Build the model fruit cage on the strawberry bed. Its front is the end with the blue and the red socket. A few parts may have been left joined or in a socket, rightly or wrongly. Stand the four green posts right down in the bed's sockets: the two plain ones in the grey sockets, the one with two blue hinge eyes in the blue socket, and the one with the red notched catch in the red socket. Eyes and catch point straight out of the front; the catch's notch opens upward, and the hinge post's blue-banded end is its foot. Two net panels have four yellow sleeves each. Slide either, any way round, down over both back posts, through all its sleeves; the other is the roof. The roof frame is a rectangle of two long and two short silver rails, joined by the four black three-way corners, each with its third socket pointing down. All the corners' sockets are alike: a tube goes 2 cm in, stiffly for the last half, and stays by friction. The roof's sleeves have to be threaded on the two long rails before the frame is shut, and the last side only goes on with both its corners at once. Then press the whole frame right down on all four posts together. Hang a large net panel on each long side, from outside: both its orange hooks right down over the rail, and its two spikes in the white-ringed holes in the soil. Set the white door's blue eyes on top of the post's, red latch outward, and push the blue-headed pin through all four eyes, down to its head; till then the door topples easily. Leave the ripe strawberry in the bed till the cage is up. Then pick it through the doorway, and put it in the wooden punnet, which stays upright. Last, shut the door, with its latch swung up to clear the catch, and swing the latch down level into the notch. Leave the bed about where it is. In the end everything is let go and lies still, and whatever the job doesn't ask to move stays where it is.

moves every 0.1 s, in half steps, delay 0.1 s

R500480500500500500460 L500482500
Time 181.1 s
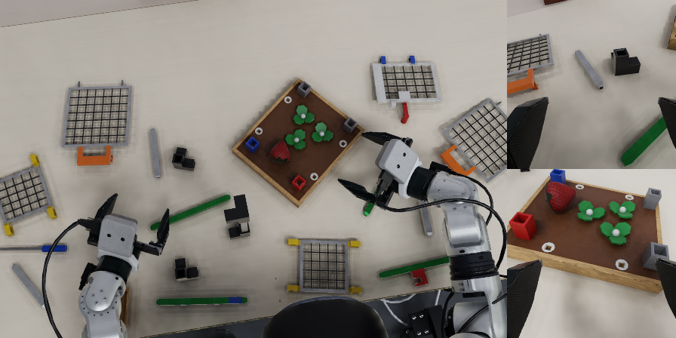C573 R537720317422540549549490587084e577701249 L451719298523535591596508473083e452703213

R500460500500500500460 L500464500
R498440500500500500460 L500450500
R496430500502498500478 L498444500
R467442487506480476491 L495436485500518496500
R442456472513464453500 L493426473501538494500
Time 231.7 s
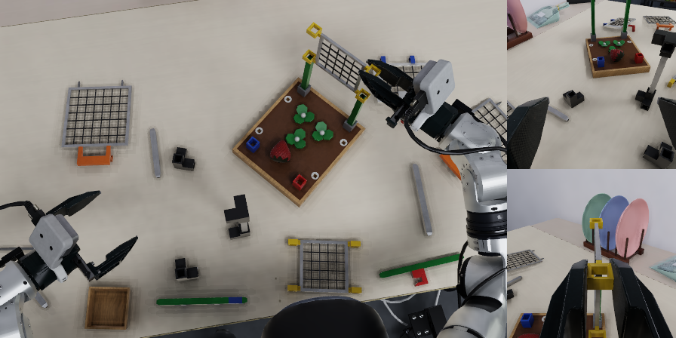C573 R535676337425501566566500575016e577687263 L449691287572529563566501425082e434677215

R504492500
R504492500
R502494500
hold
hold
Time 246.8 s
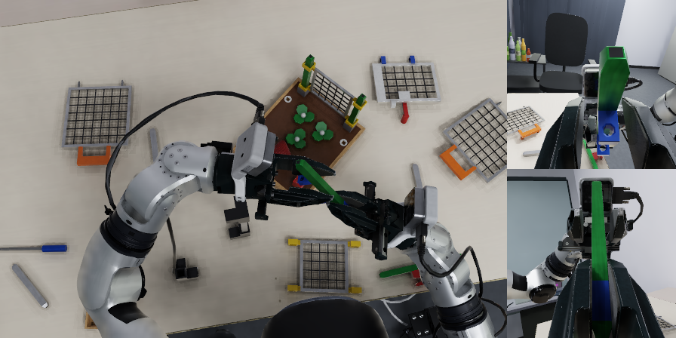C573 R520668287419447523516517597010e576706236 L521659289599495486485483403021e451677262

L500500500500500500486
L500500500500500500491
L500500500500500500491
L500500500500500500491
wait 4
R500500500500500500540
R500500500500500500540
R502500500500500500540
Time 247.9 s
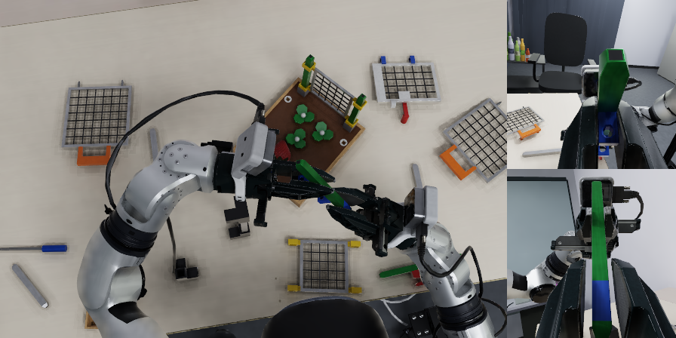C573 R520668287419447523516517597029e576706236 L521659289599495485485483403010e451676262

R504500500500500500540
R520502496500500500531
R535506493500500500516
R551510495498502496500 L482538537498476516491
R558510500499504492500 L463576573497452532491
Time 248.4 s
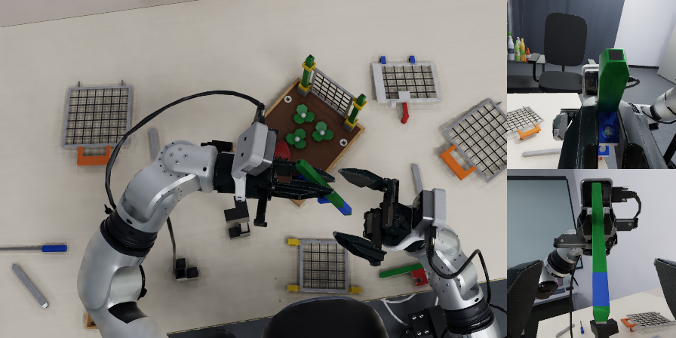C573 R525670286418448524517518597083e580703233 L520660290599496488488481403010e450677262

R579528518493518467500 L449604596498436544491
R595544531487530445500 L448610600497432548491
R610556543485538428500 L446608601499432548491
R616556547485540426500 L444608603499432548491
R618556549487542426500 L440608601497432548491
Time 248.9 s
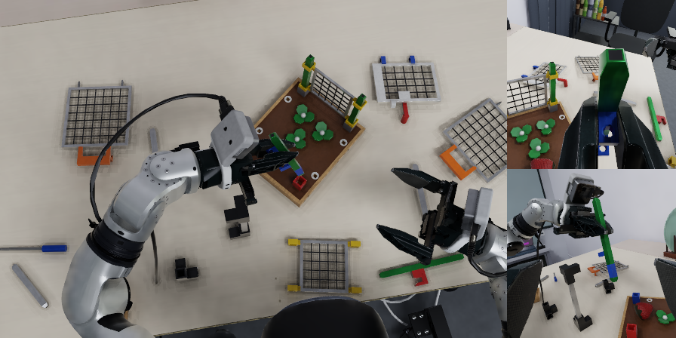C573 R545681292411488544542516589083e590690226 L509683312588530537542484411010e447678259

R618556547487542426500 L440606601498432546491
R599544540490534439500 L446588581498444538491
R581534534493528451500 L454566566499456532491
R550516521497518472500 L470534539502476520491
R529506511499510486500 L484514519503488512491
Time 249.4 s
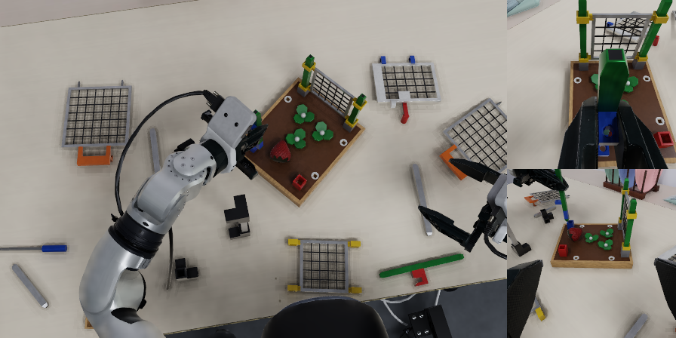C573 R562691298424526560562502578083e594680225 L500701326561550562573496432010e451681261

R514498505503506494500 L491500507503496506491
R512498505502504496500 L496498504
R510498505 L498496504
R508498505 L500496504
R506496505 L500496504
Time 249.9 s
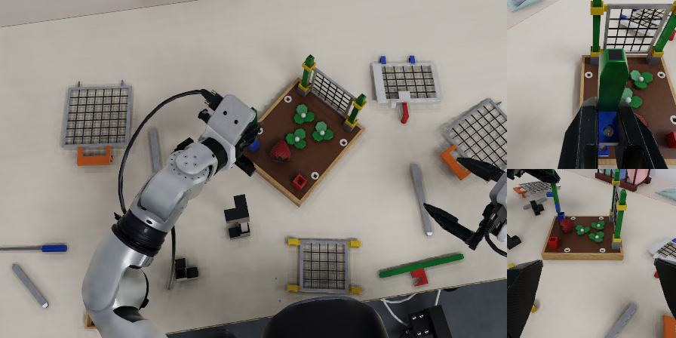C573 R564691299427529562565500576083e594679225 L499702327557552564576499434010e451681261

R504496502 L500496502
R502498502
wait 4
L502502502
L502502502502500500491
L502502502
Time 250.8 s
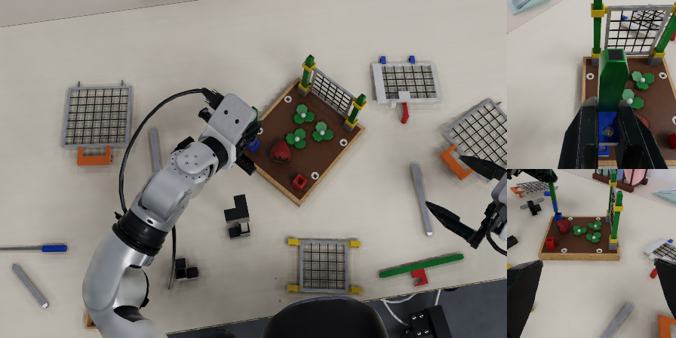C573 R564691299427529563565499576083e594679225 L499702328556551565575500434010e451681261

hold
L500504500
L500504500
L500504500
L498504500
L498504500
L498504500
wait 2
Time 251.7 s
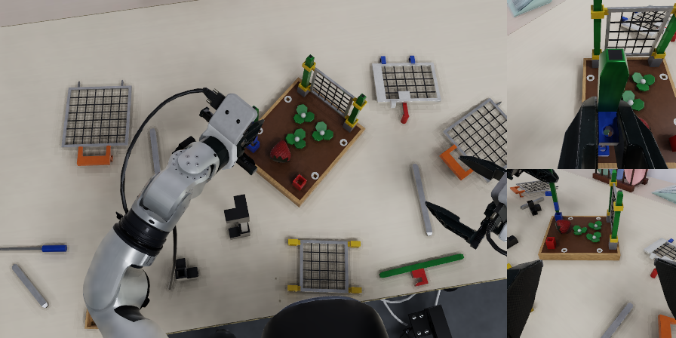C573 R564691299427529562565499576083e594679225 L499702328556551565575501434010e452681261

hold
L500506500
L500512500
L500512500
L500512500
L502514500
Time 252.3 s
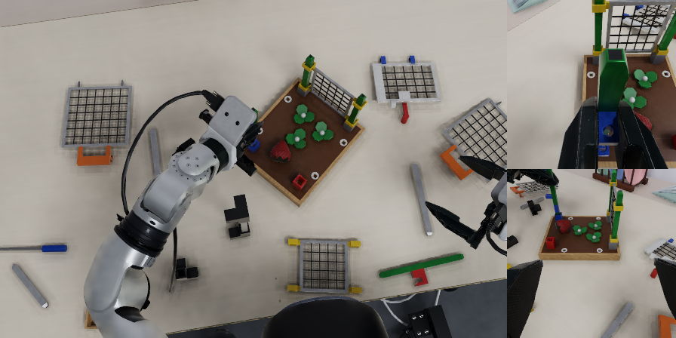C573 R564691299427529562565499576083e594679225 L499704328556551565576501435010e452682261

L502512500
L500512500
L500514500
L500514502498500500491
L502514502
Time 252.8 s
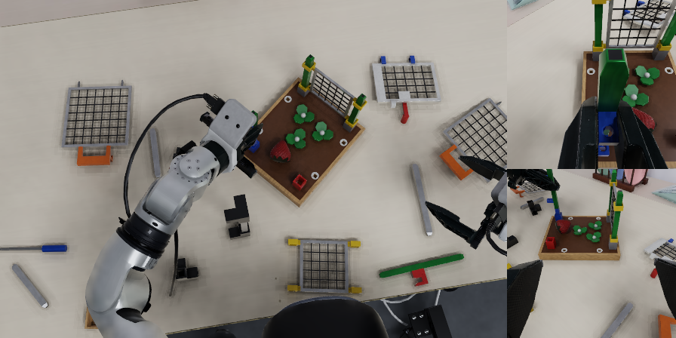C573 R564691299427529562565499576083e594679225 L499707328556551565576500435010e452683260

L502514502496500502491
L502512500
L500514500
L500514500
L500514500
